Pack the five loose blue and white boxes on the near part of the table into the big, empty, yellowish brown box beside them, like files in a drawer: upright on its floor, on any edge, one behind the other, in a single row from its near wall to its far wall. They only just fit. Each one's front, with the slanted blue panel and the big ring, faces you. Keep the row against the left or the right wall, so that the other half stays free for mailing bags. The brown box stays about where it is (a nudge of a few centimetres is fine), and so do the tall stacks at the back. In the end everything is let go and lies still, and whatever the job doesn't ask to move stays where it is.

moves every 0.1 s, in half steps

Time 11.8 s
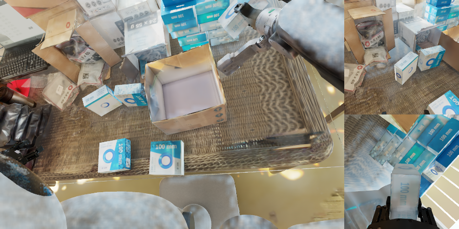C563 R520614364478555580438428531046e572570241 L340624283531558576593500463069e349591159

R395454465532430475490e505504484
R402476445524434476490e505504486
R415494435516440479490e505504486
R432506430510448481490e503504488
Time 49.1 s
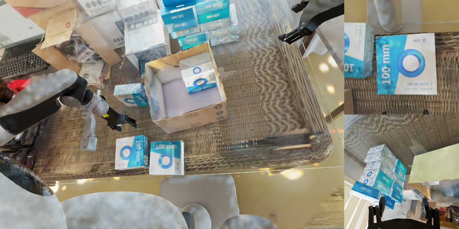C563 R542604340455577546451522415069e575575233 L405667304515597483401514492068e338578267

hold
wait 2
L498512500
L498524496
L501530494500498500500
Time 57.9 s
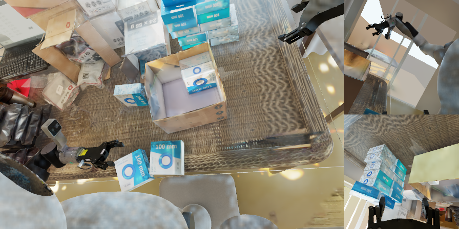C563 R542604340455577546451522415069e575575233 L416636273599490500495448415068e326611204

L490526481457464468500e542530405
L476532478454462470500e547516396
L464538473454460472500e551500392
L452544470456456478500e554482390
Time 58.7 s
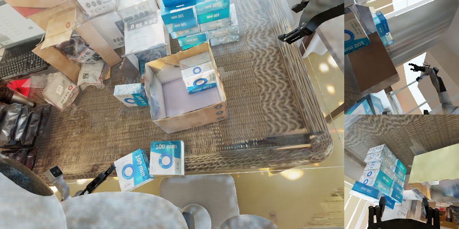C563 R542604340455577546451522415069e575575233 L399650261576480563510409459068e346606167

L450534456472472498500e539452447
L459524464480478500500e529460462
L476514478488488501500e518474477
L489506491494494499500e507490491
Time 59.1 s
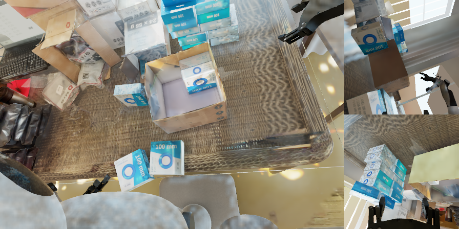C563 R542604340455577546451522415069e575575233 L392654255567488573514405472068e351599160

L496502498
hold
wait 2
L499530484490492495500e517504491
L511592443469478483500e555516473
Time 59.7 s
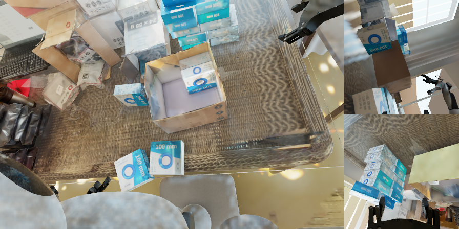C563 R542604340455577546451522415069e575575233 L392659252563491577512403479068e354599158

L538634407454468472500e588526461
L551610416460474474500e581522469
L533550461481488486500e541510485
L509510493
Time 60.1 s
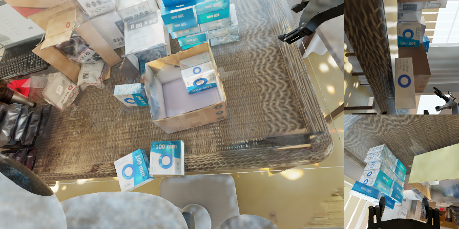C563 R542604340455577546451522415069e575575233 L399676239551501586501400501068e366603153

hold
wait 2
L507498511
L514498521
L518496528
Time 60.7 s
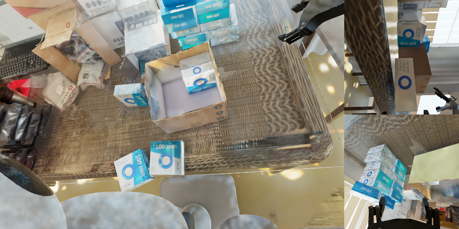C563 R542604340455577546451522415069e575575233 L400677242551501586501400501068e366604153

L518496528502498500500
L518496526
L516498525
L514498523
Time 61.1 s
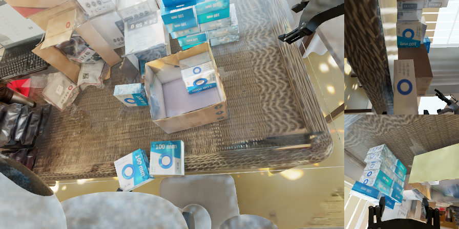C563 R542604340455577546451522415069e575575233 L403676247550501587501400500068e367606153

L509496515
L509498513e492504505
L511500515e492506505
L507498511
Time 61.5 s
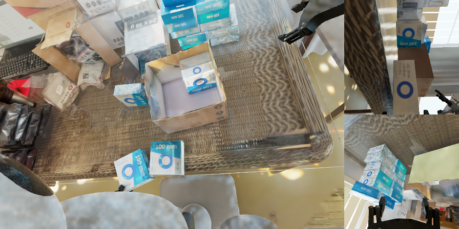C563 R542604340455577546451522415069e575575233 L405676249550501587501400500068e367607154

L501496506502500500460
L500498502500500500460
L500498502500500500460
L500498502500500500460
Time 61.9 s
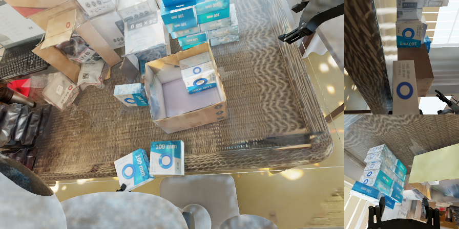C563 R542604340455577546451522415069e575575233 L405676250550501587501400500045e367607154

L500498500500500500460
L500498500500500500460
hold
L500488500
L500476500
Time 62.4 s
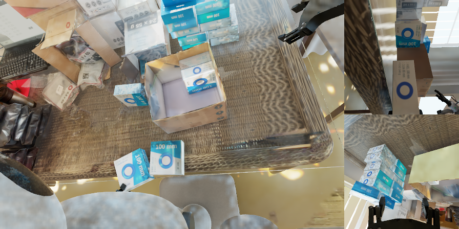C563 R542604340455577546451522415069e575575233 L405675250550501587501400500045e367606154

L500476500
L500476500
L498474500
L498470500
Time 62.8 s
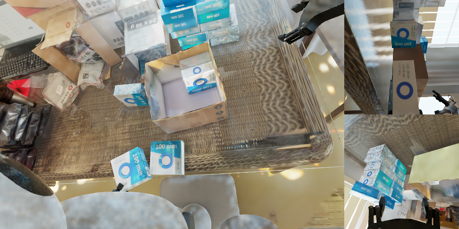C563 R542604340455577546451522415069e575575233 L405669250550501587501400500045e366602153

L500478498
L500490498
hold
hold
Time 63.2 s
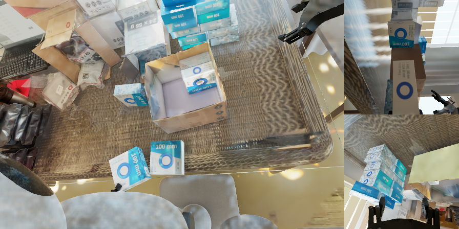C563 R542604340455577546451522415069e575575233 L405667250550501587501400500045e365600152

hold
L501496506504502500490e496506504
L510484525512510501490e477520516
L520464550522522502490e453540534
L528444571532534505490e431554556
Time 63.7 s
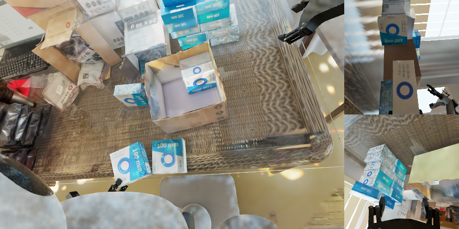C563 R542604340455577546451522415069e575575233 L408663256559493581501400490045e359604157

L533430579542544508490e415560577
L537420581547550512490e405558600
L538410575551552516490e402546618
L535406565550552522490e405524628
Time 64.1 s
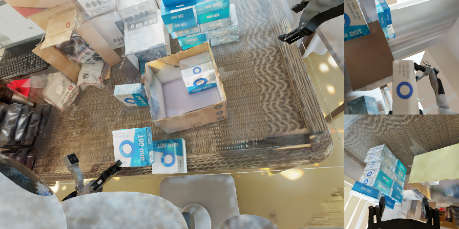C563 R542604340455577546451522415069e575575233 L415647271583479552502409459045e341613177

L529408555550552528490e413500631
L522414542547548532490e423480628
L515424533543542532490e434462615
L508436525537534531490e450452596
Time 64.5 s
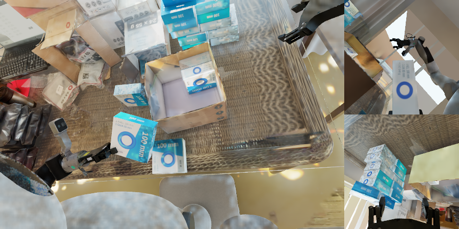C563 R542604340455577546451522415069e575575233 L419631279598488517502425433045e327609199

L502450518532528529490e461448575
L499462512524520522490e475456554
L499478508515510515490e485470529
L500492502507504507490e495488512
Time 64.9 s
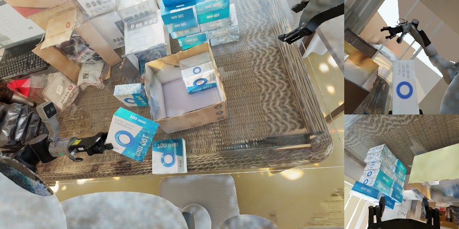C563 R542604340455577546451522415069e575575233 L419625281600500504503436423045e322602209

hold
hold
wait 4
L500498502e500502502
L501498508e502506502
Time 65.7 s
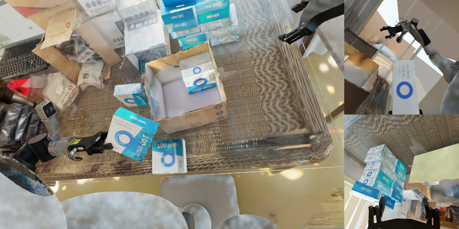C563 R542604340455577546451522415069e575575233 L419624281600500504503437423045e322602210

L501498514500498498490e504514504
L502498522500496498490e505520506
L504498528498494498490e507526511
L507494535498496496490e511530515
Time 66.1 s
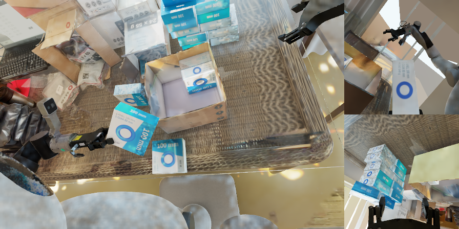C563 R542604340455577546451522415069e575575233 L419624286600499506504436423045e323606212

L511492539501496494490e512536523
L516488546501496494490e516538529
L522486546e517540538
L530480547500502496490e520540548
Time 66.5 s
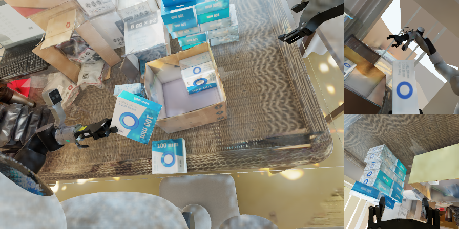C563 R542604340455577546451522415069e575575233 L422623293600497508504435424045e325612216

L538478547501504494490e523538558
L546474548502506496490e524534566
L554470545502510498490e528528577
L563466540504514500490e531520585
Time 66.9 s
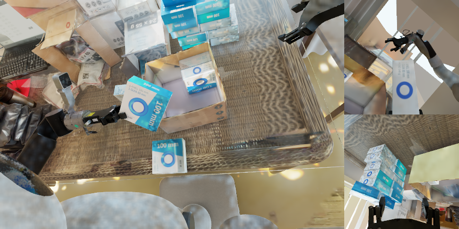C563 R542604340455577546451522415069e575575233 L432619303600495502498435424045e331619231

L571466536506516504490e532510591
L576466531507516509490e536498597
L580466525507518513490e536484599
L581466519509520517490e539470602
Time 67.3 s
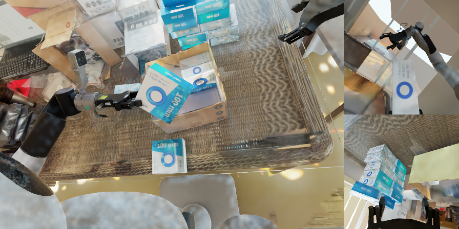C563 R542604340455577546451522415069e575575233 L447614308600503490494437422045e338618250

L581466515510520521490e541458602
L577472511514520525490e542446596
L572476506516518529490e542434590
L564482507517516532490e543424582
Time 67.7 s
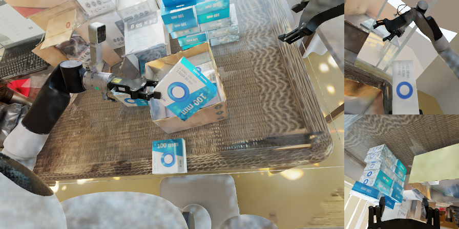C563 R542604340455577546451522415069e575575233 L462610310595523479495443418045e346607268

L555484509517514534490e544416572
L545490514519510536490e543410562
L535492515521508536490e542406550
L525494518521506536490e541408540
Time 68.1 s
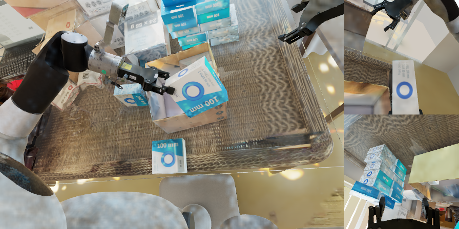C563 R542604340455577546451522415069e575575233 L470610312584548477503453412045e354590279

L516492523521502536490e538410529
L508492529523500534490e534416521
L502490528522498530490e531422513
L498490526518496526490e528432506
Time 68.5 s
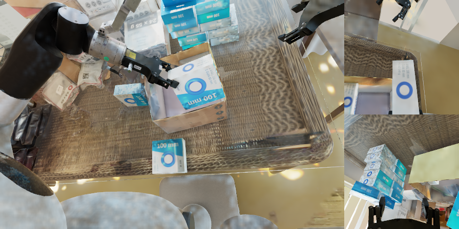C563 R542604340455577546451522415069e575575233 L471609318571569485512468406045e361574283

L496490524516496521490e524442502
L494490522513498517490e520452500
L494492518509498513490e516464499
L497494512507498509490e510480499
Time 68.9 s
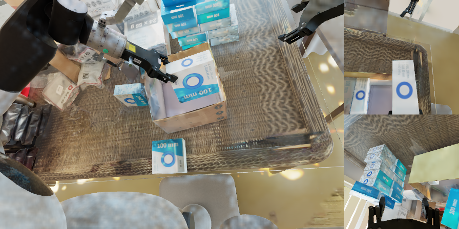C563 R542604340455577546451522415069e575575233 L470607321563577492517476404045e364566284

L499496506e504492500
L500498502
hold
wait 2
L500510500
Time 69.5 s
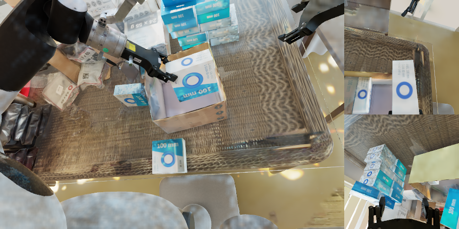C563 R542604340455577546451522415069e575575233 L470607322562578493517478404045e365565284

L500524500
L500532498
L500534498e496486496
L500534498e499480494
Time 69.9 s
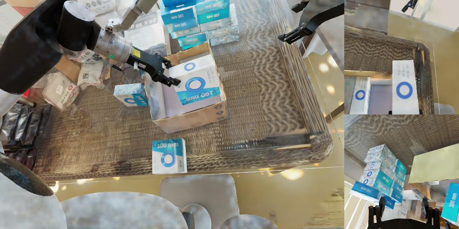C563 R542604340455577546451522415069e575575233 L471613321563578493517478404045e364566284

L496532502
L498524500
L500526498
L500530498e500494498
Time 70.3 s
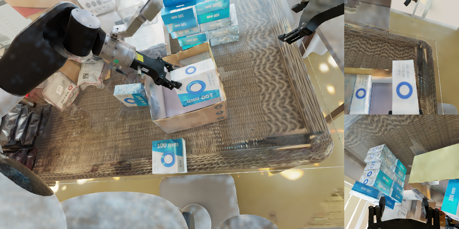C563 R542604340455577546451522415069e575575233 L471618321563578493517478404045e364566283

L500534498e500492498
L498532500
L500530498
L501534494
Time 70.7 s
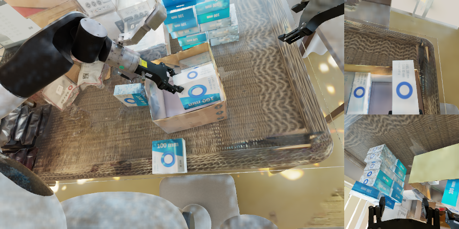C563 R542604340455577546451522415069e575575233 L471624321562578494517478404045e364566283

L500528496
L500528498
L500530500e502502500
L500534498e502504502
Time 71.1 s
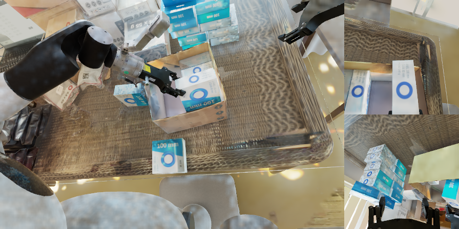C563 R542604340455577546451522415069e575575233 L471629321562578494517478404045e364568284

L500532496
L502532496
L500534496
L500528496
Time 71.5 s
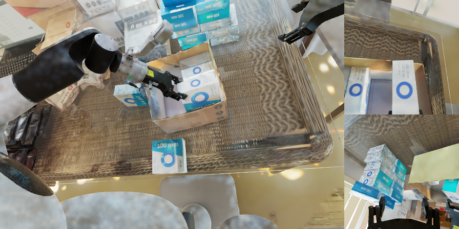C563 R542604340455577546451522415069e575575233 L471635321562578494517478404045e364570284

L502528496
L502530496
L500534496
L500534496
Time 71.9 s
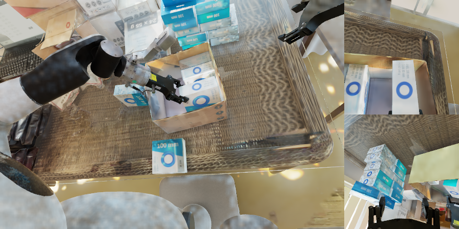C563 R542604340455577546451522415069e575575233 L471640321562578494517478404045e365572285

L502534496
L502534496
L500528498
L504526494
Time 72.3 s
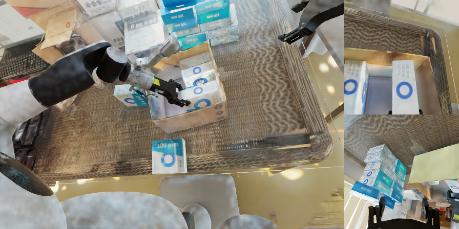C563 R542604340455577546451522415069e575575233 L471645320562578493517478404045e365575285

L509528493
L511532489
L511532489
L507520493
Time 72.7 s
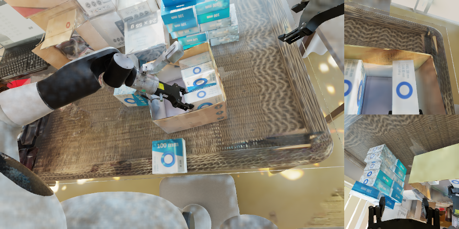C563 R542604340455577546451522415069e575575233 L473651319562578493517478404045e367578286

L505518492
L507520493
L507522491
L504520494
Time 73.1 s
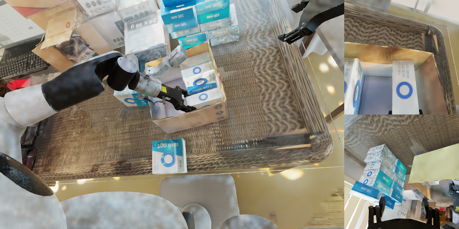C563 R542604340455577546451522415069e575575233 L474654318562578493517478404045e367579286

L500514498500500500514
L500508498500500500508
L500504498500500500506
L498504498
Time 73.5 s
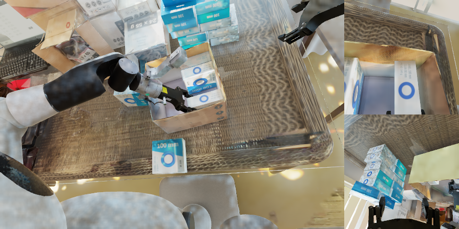C563 R542604340455577546451522415069e575575233 L475655318562578494517478404053e367580286

L498504498
L498504498
L492494499
L484484501
L488486503
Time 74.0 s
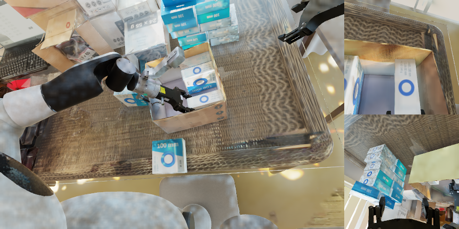C563 R542604340455577546451522415069e575575233 L473654318562578494517478404053e366579286

L488482503
L484478501
L480474504
L482476502
